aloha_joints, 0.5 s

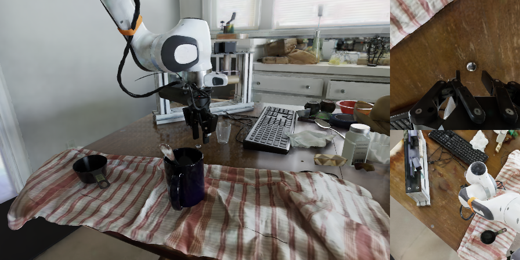R joints -1 50 5 -93 -7 147 1, 687 46 32, 4 0 -100, -12 99 -1, 42. Camera 290 -533 337, 51 78 -37, 83 -56 -3
[-0.010, 0.879, 0.083, -1.622, -0.116, 2.569, 0.009, 0.50]

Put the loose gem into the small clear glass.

[-0.010, 0.904, 0.086, -1.583, -0.099, 2.533, 0.000, 0.50]
